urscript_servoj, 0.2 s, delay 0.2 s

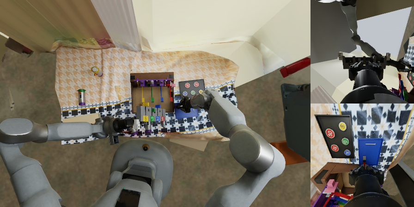R joints 36 71 -131 76 -116 -18 37, 477 -155 27, -13 39 -91, -95 -31 1, 7. L joints 1 -39 96 -105 29 2 -71, 376 -19 319, 33 -83 46, 9 -46 -88, 13. Camera 364 -40 1082, 10 2 -99, 18 -98 0
servoj([0.6331, 1.2404, -2.2915, 1.3250, -2.0284, -0.3171, 0.6403]) # right
rq_move(239) # right
servoj([0.0104, -0.6786, 1.6785, -1.8334, 0.5071, 0.0386, -1.2432]) # left
rq_move(222) # left

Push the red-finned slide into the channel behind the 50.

servoj([0.6635, 1.2316, -2.2943, 1.3490, -2.0247, -0.3018, 0.6489]) # right
rq_move(255) # right
rq_move(255) # left
